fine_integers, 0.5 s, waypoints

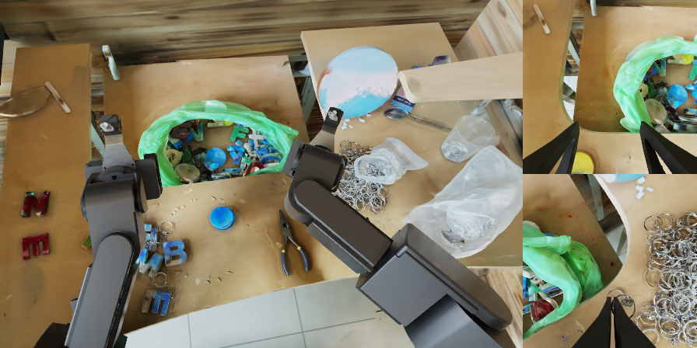R 589 -179 106, 45 -23 -87, -45 -89 0, 2. L 579 162 151, 68 7 -73, 10 -99 0, 60. Camera 272 20 750, 42 -13 -90, -10 -99 10
58858,-17929,10632,28424,-6696,7610,225,57897,16208,15069,-28858,-1509,-11339,5956

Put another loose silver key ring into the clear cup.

59369,-17872,12238,28396,-6665,7937,36,57888,16195,15053,-28880,-1495,-11323,6002
